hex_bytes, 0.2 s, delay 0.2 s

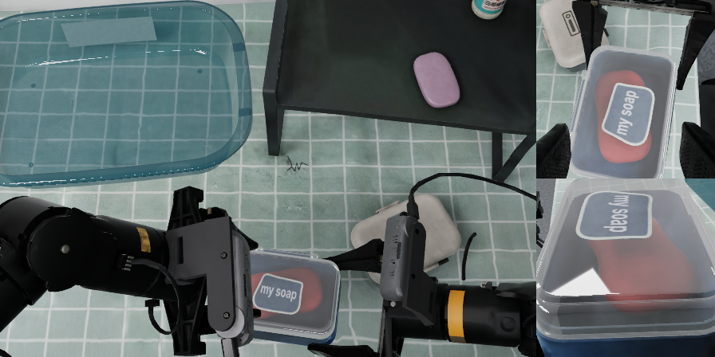R 65 763 165, -89 43 14, 17 3 98, 88. L -23 655 166, 63 77 8, 4 6 -100, 57. Camera 890, 0 93 38, 100 0 0

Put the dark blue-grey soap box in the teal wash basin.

7F58108B88748187D286E7377C782D7B377981E708
